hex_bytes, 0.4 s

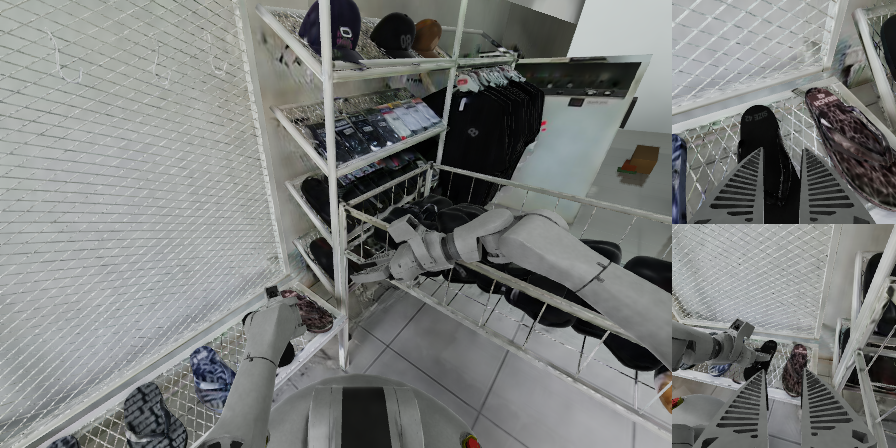R 48 475 551, -72 58 39, 48 0 88, 47. L -234 728 604, -32 75 59, 90 4 44, 47. Base. Camera 814, -2 51 86, 100 4 0

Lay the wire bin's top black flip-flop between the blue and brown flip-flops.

8008008008008008009979857F44BC7FE8007FB9A3800800800
